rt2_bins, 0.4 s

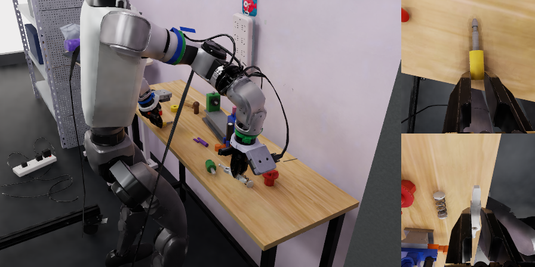R 229 -222 79, -6 14 -99, -97 -23 3, 11. L 128 209 14, 35 16 -92, 41 -91 0, 14. Camera -87 -875 585, 28 83 -48, 95 -32 0

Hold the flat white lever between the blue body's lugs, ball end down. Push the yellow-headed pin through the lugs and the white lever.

0 141 118 133 119 116 131 255 128 128 128 128 128 128 255
